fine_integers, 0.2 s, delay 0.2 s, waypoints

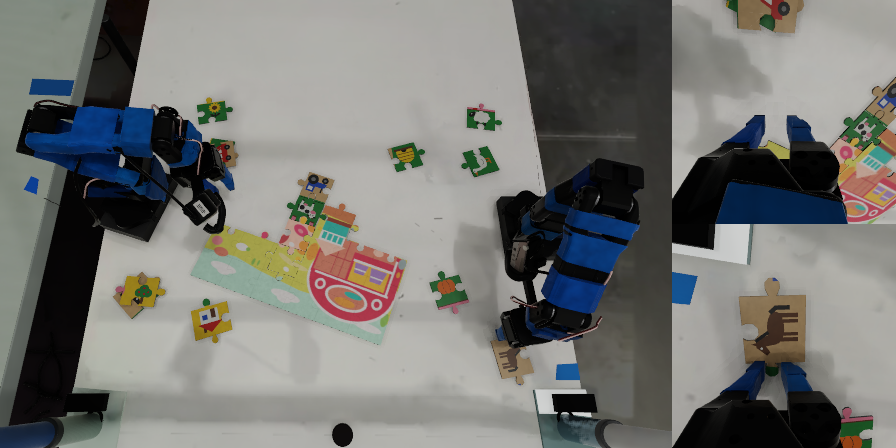R -174 -270 13, -4 1 -100, -23 97 2, 13. L 18 174 57, 2 -20 -98, 36 -91 20, 17. Camera -262 -18 636, 37 2 -93, 8 -100 1
-17360,-26995,1300,3532,-30857,-205,1273,1807,17390,5732,28872,5457,-203,1718

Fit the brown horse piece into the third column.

-17039,-27054,1092,3528,-30851,-209,0,1806,17346,5693,28892,5421,-197,1704
